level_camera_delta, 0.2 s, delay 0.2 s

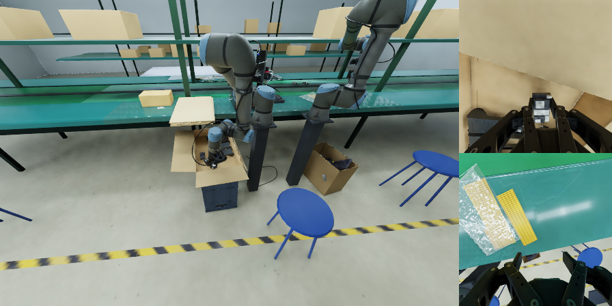R 1049 344 1353, 11 99 -5, 99 -11 -4, 88. L -110 731 765, -11 98 18, -85 0 -53, 39. Camera 1254, 0 63 78, 100 0 0

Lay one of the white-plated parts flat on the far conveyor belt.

R582596358486509515500 L500500500500500500461
